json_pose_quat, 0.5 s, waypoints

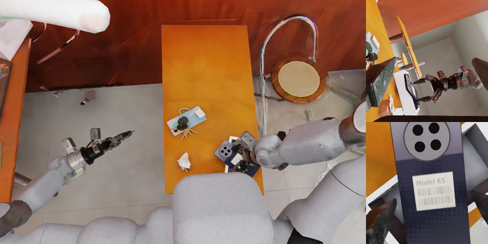R 297 -162 62, 14 16 -98, 74 -68 0, 88. L 398 241 165, 42 -90 15, -35 -1 94, 87. Camera -11 52 1273, 37 0 -93, -3 -100 -1
{"right": {"position": [0.297, -0.162, 0.062], "rotation": [0.042, -0.910, -0.401, -0.098], "gripper": 0.088}, "left": {"position": [0.398, 0.241, 0.165], "rotation": [0.703, 0.653, 0.036, 0.279], "gripper": 0.087}}

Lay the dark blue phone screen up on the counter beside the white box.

{"right": {"position": [0.296, -0.162, 0.052], "rotation": [0.043, -0.910, -0.401, -0.096], "gripper": 0.040}, "left": {"gripper": 0.088}}
